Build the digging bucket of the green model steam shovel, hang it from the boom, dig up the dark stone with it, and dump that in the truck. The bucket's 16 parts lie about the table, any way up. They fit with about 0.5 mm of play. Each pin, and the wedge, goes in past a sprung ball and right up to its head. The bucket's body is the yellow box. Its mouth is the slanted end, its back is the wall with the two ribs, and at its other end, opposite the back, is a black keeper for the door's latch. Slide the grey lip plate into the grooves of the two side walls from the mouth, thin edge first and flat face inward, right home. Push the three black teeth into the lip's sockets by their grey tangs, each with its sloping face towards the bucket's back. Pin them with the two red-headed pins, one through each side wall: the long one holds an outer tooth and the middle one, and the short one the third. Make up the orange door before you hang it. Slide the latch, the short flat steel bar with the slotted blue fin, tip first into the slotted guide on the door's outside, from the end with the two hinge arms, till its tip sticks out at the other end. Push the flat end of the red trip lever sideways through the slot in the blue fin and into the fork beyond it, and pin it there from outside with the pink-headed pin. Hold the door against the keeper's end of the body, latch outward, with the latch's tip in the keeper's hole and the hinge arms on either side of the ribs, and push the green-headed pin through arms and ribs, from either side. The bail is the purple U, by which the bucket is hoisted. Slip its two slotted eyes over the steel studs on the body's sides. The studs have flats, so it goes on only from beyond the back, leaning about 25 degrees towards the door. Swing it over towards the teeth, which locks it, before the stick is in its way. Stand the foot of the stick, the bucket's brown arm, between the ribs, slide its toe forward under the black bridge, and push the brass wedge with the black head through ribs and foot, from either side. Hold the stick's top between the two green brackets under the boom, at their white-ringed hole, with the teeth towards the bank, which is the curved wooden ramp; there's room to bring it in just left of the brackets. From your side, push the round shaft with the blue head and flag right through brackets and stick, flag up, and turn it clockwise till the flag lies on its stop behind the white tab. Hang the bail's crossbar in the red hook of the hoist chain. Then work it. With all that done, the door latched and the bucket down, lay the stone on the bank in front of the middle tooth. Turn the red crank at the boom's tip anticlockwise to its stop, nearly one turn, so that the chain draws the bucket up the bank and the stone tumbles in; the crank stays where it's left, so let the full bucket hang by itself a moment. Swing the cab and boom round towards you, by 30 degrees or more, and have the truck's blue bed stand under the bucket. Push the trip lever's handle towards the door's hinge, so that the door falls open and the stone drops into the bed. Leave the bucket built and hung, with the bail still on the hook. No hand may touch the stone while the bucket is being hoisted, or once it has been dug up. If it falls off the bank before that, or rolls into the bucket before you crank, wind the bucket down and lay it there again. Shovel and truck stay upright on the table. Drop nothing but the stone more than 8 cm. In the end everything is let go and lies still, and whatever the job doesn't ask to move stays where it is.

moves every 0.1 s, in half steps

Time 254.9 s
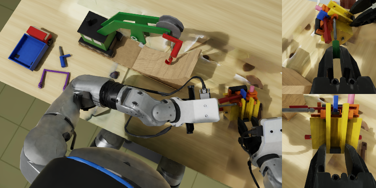C577 R570653269495561579599493512028e564592200 L549642274588544516512511401010e469628283

L511506495506502504490
L511506500
L512504497
L507504497
L503502497
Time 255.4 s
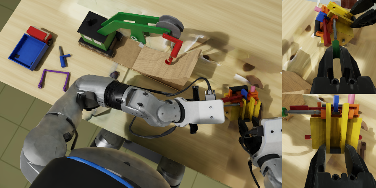C577 R570653269495561579599492512028e564592200 L551642275588545517512513402010e471628283

L501502497
hold
L500502496
L500502496
L500502496
L500502496
L500502496
L500502496
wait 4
L506498500498500496490
L512498502498500494490
L514496503497500493490
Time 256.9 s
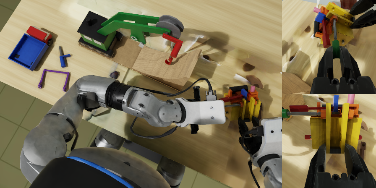C577 R570653269495561579599492512028e564592200 L552643274588544516512513401010e472628283

L516496502498500494490
L518494501498500494490
L516494502
L516494502
L518492501
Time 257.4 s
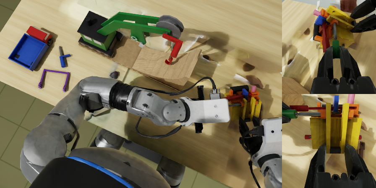C577 R571653269496561579599492511028e564592200 L555643275589543516512511401010e473628282

L518492501
L518492501500500496490
L518492501
L516492502
L516492502
